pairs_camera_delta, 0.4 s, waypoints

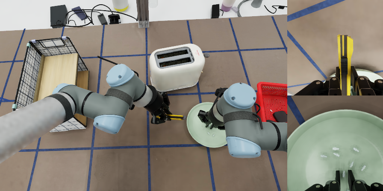R 279 126 787, 5 43 90, 89 39 -23, 16. L 98 82 746, 53 49 69, 30 -87 39, 20. Camera 799, -6 -43 -90

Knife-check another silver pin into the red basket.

R: position x=+0 y=+1 z=+1 rotation rx=+0.0 ry=+0.1 rz=+0.2 grip=-16 | L: position x=+0 y=+0 z=+0 rotation rx=-0.2 ry=-0.1 rz=+0.1 grip=-20
